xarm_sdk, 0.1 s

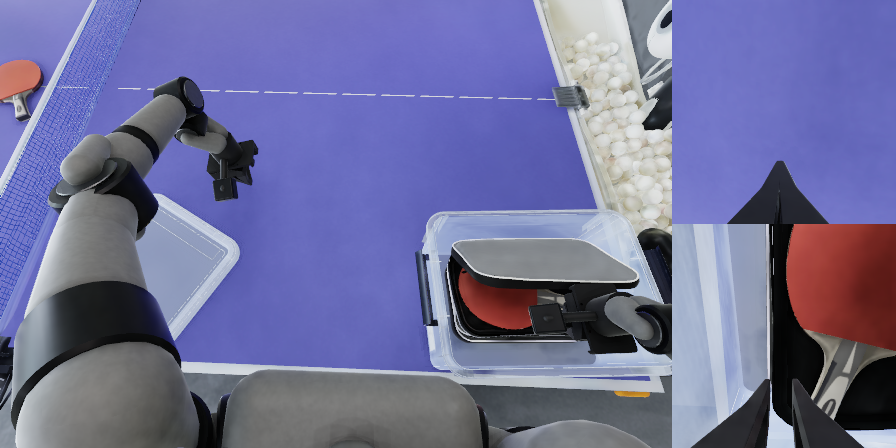R 165 -382 146, 2 1 -100, 100 8 2, 13. L 476 235 79, -6 -24 -97, -10 97 -23, 0. Camera 49 12 775, 42 2 -91, 4 -100 0
right.set_servo_cartesian([165.5, -381.7, 146.5, 178.7, -0.2, 94.6])
right.set_gripper_position(127)
left.set_servo_cartesian([476.0, 234.9, 78.9, -166.6, -4.5, -175.1])
left.set_gripper_position(0)

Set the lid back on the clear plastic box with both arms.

right.set_servo_cartesian([157.1, -378.9, 177.1, 180.2, -0.8, 94.7])
right.set_gripper_position(133)
left.set_servo_cartesian([477.4, 233.0, 79.2, -166.8, -4.1, -175.3])
